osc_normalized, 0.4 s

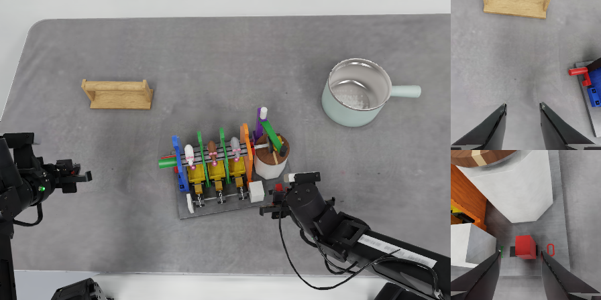R 257 -102 52, 62 32 -72, 18 -95 -26, 33. L 251 333 216, 60 -9 -80, 2 -99 13, 26. Camera -1 2 866, 41 4 -91, 2 -100 -3

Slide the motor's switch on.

[0.057, 0.007, -0.055, 0.000, 0.000, 0.000, 0.26, 0.000, 0.000, 0.000, 0.000, 0.000, 0.000, 0.43]
